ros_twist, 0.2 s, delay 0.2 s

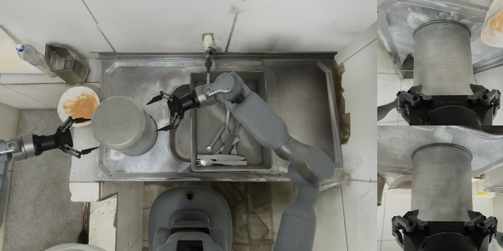R 484 138 594, -31 91 -29, -95 -32 0, 102. L 428 329 601, 26 -89 -38, 96 28 1, 101. Camera 307 0 1423, 18 0 -98, 0 -100 0

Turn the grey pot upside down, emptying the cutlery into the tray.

right_twist: {linear: {x: -0.018, y: -0.110, z: 0.096}, angular: {x: 0.03, y: 0.02, z: -0.39}}
right_gripper: {position: 0.102}
left_twist: {linear: {x: -0.074, y: 0.068, z: 0.103}, angular: {x: -0.02, y: -0.04, z: 0.40}}
left_gripper: {position: 0.102}
